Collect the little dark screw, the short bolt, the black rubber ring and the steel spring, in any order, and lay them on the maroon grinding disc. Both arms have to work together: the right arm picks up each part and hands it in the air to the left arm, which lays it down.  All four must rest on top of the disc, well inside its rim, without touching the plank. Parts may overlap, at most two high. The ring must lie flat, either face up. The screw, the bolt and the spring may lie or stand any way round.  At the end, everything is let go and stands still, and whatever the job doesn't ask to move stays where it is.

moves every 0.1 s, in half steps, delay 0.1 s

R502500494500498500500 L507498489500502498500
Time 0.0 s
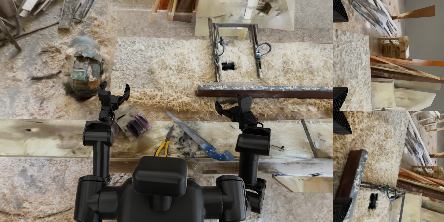C571 R577788371475556579595500530105e587780249 L441793396513528595599499486105e431787252

R505502490498494498500 L514496479498504496500
R510502479496486496500 L529492454493510488500e470496470
R516504471494480494500 L541486435492516481500e459494459
R523510462491474491500 L548482416490524477500
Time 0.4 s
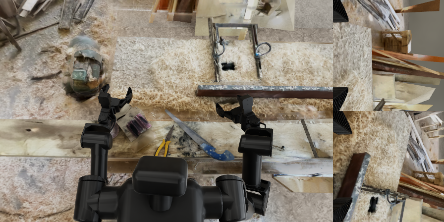C571 R577788368470558576593499538105e591777247 L446792389521529593598491481105e428787248

R525510458489470489500 L559482405490530469500
R527512456487468487460 L557478405493534464460
R525512458487468487460 L557484407495538462460e453480441
R525514458487468485460 L555486412501540464460e440474444
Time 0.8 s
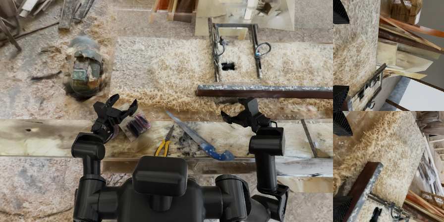C571 R581790359458566563581496558093e605767242 L460786370550525583585467458094e424785237

R525514460487468483460 L554492414507542465460
R525516460485470483469 L558498415514546471460
R525518458485472481479 L558498421522548476460
R525522458482474477490 L563502427531552486470
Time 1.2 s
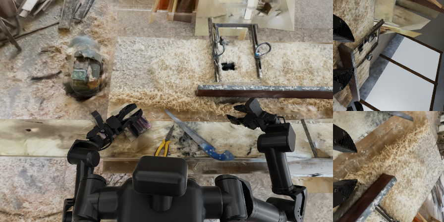C571 R584792351453576545565494576045e616755241 L473782352579502561555455430039e415781230

R523524458480478475500 L563504433536552493484e477500538
R521532458478486476500 L562502447540552505494e475502560
R519540458478492476500 L561502453543550515500
R510542469481498481500 L554500468538542519500
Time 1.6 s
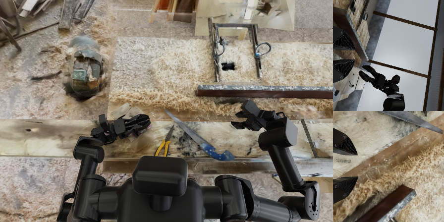C571 R589797342462588528554496584039e622745243 L486782338596489525522478405017e411781238

R504540480483502485500 L546502476530534520500
R501528490489502491500 L531500486521524514500
R500516496494502496500 L521500492513514511500
R500508500 L510502497504506506500
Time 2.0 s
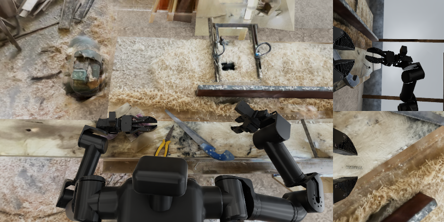C571 R590804338471594519554500584039e624740247 L494782334600499502502499400017e409781249

R502502502 L504500500
hold
hold
hold
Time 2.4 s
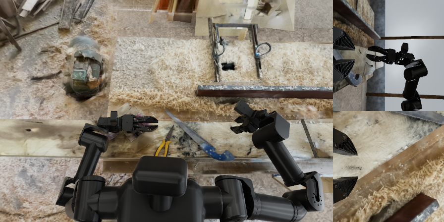C571 R590805338471594518554501584039e624740248 L494782334600500500500500400017e409780250

hold
R504510502500502500475
R504520502500504500475
R504528500500506500482
R506528500500508500493
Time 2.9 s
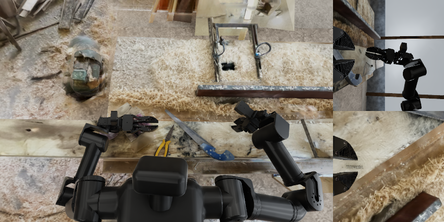C571 R591808339472594519556500583018e624741248 L494782334600500500500500400017e409780250

R506528498500508500500
R504528498
R500524498
R500520498
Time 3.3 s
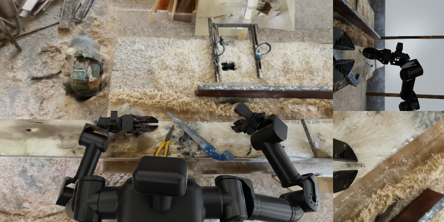C571 R592813339473594520559500580014e623743247 L494782334600500500500500400017e409780250

R500512500
R500508500
R500506500500502500485
R498502500500502500485
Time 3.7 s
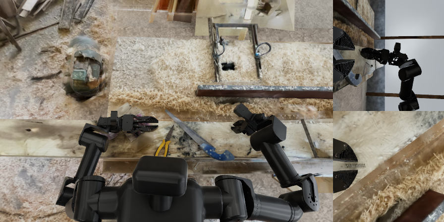C571 R592815338473594520560500580011e623744247 L494782334600500500500500400017e409780250

R498500500500500500492
R498500500500500500494
R498500500500500500494
R498500500500500500494
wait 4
R498488500 L502500500
R496476500
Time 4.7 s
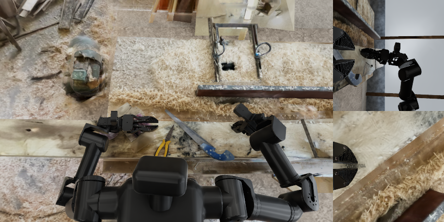C571 R592815338473594520560500580007e622745247 L495782334600500500500500400017e409780250

R472452500505502508494 L504500500
R450436500507504513494 L506500500
R419436496512506527494 L508500499
R400438498519508539494 L508498499
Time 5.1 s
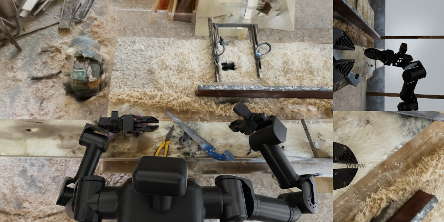C571 R584805338466591524562502578007e621747245 L495783333600500500500499400017e409781250

R387448495521504544494 L510498501
R387454495525498544494 L510498501
R387462493525492544494 L510498499
R387466491525488544494 L510498499
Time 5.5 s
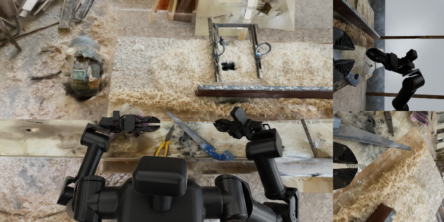C571 R561795337441571537560509579007e609762236 L497783334600500500500499400017e410781251

R387472491525480544494 L510498499
R387476489525474542494 L510498501
R391484488521470540494 L510498501
R391486488519464541494 L510498499
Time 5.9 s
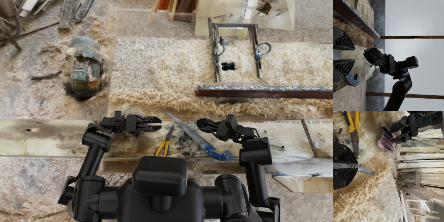C571 R537788336417541537543508590007e596772230 L499783334600500500500499400017e410781251

R395486492519460541494 L510498499
R397488494517458541494 L510498499
R412492499513462535494 L510498501
R426494502510466527494 L508498501
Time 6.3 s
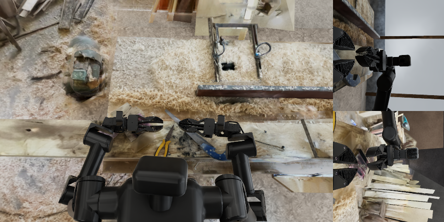C571 R516785333401511513514503599006e587779238 L500782333600500500500499400017e411782251

R450496502505480516494 L506500500
R466498503501490508494
R486500499
R496500500
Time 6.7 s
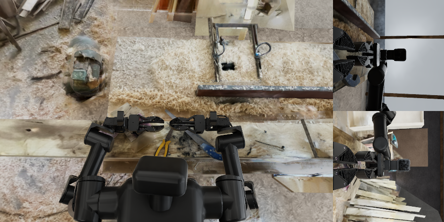C571 R506784333400500500500500600006e581782248 L501782333600500500500499400017e412782251

hold
hold
L508500501
L516502503
L520502502
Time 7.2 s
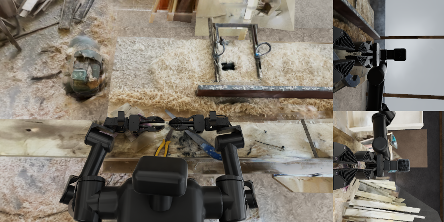C571 R506784333400500500500500600007e581783248 L503783334600500500500500400017e412782251

L518502503
L514502503
L510502503
L504502502
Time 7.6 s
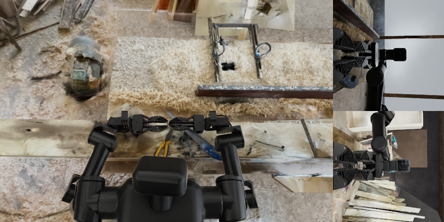C571 R506784333400500500500500600007e581783248 L506783334600500500500500400017e414783252

L502502502
L500502502500500500484
L500500502500500500484
L500500502500500500490
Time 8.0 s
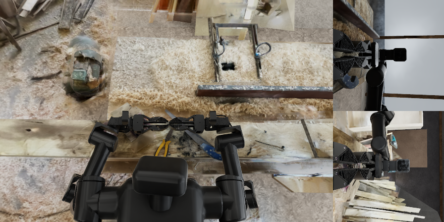C571 R506784333400500500500500600007e581783248 L507783334600500500500500400009e414783252

L500500500500500500494
L500500500500500500494
L500500500500500500494
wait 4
R500500500500502500516
R500500500500502500516
R500500500500500500513
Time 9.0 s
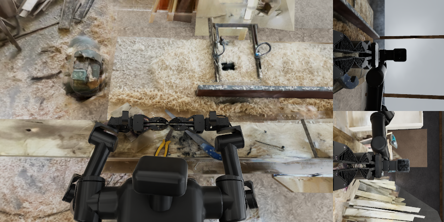C571 R506784333400500500500500600012e581783248 L507783334600500500500500400007e414783253

R500500500500500500506
hold
hold
hold
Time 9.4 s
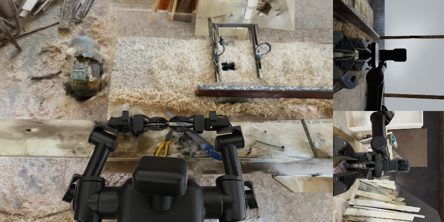C571 R506784333400500500500500600022e581782248 L507783334600500500500500400007e414783253

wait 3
R510500499 L486500501
R518502499502498498500 L474502502
R536508493505496486500 L442506504503504508494
R547514488506492473500 L418510504505508516494
R547520482511490457500 L391512514512510525494
